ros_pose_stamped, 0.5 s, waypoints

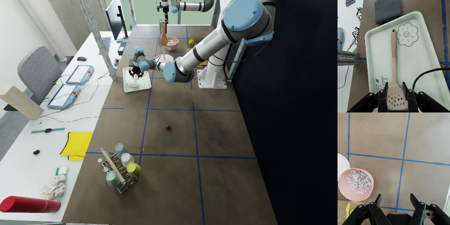R 455 -757 220, -10 1 -100, 9 -100 -2, 88. L 743 62 64, 29 -7 -96, -96 -5 -28, 44. Camera 388 1139 999, 2 -58 -81, -100 -2 -1
right_pose: {position: {x: 0.4549, y: -0.7574, z: 0.2200}, orientation: {x: -0.998, y: -0.047, z: 0.047, w: 0.009}}
right_gripper: {position: 0.0876}
left_pose: {position: {x: 0.7426, y: 0.0616, z: 0.0636}, orientation: {x: -0.714, y: 0.684, z: -0.129, w: 0.075}}
left_gripper: {position: 0.0436}

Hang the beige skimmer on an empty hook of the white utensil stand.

left_pose: {position: {x: 0.7545, y: 0.0574, z: 0.0219}, orientation: {x: -0.715, y: 0.685, z: -0.122, w: 0.073}}
left_gripper: {position: 0.0327}
